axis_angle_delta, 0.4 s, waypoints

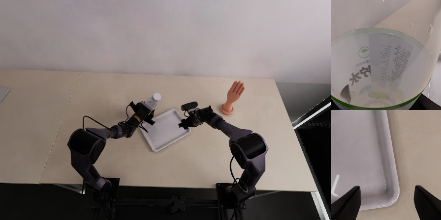R 351 -101 74, 25 19 -95, 42 -91 -7, 63. L 413 128 126, 85 -37 -37, -51 -77 -38, 59. Camera -113 28 951, 53 1 -85, 6 -100 3

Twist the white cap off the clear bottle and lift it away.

right position: -4.8 3.3 12.8; rotation: 0.53 0.08 -0.84 41.5; gripper: 6.4
left position: -2.6 -3.3 0.4; rotation: 0.54 -0.39 -0.74 10.8; gripper: 5.3
